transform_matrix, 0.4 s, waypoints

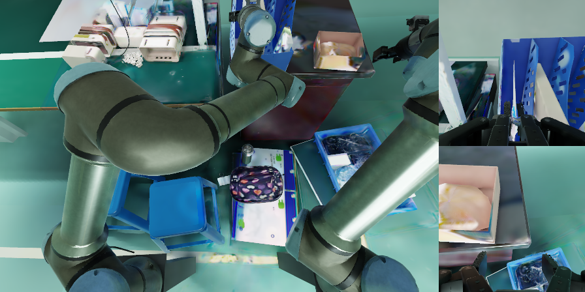R 726 -637 112, 50 -9 -86, -17 -98 0, 71. L 840 -95 275, 91 0 -42, -2 -100 -4, 9. Camera 90 3 753, 43 4 -90, -4 -100 -6
right matrix: 0.851 -0.175 0.496 0.726 -0.152 -0.985 -0.087 -0.637 0.503 -0.001 -0.864 0.112; gripper: 0.071
left matrix: 0.421 -0.023 0.907 0.840 -0.044 -0.999 -0.004 -0.095 0.906 -0.038 -0.422 0.275; gripper: 0.009

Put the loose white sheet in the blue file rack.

right matrix: 0.851 -0.175 0.496 0.727 -0.151 -0.985 -0.087 -0.637 0.503 -0.001 -0.864 0.112; gripper: 0.070
left matrix: 0.426 -0.023 0.905 0.841 -0.049 -0.999 -0.002 -0.090 0.904 -0.043 -0.426 0.221; gripper: 0.000
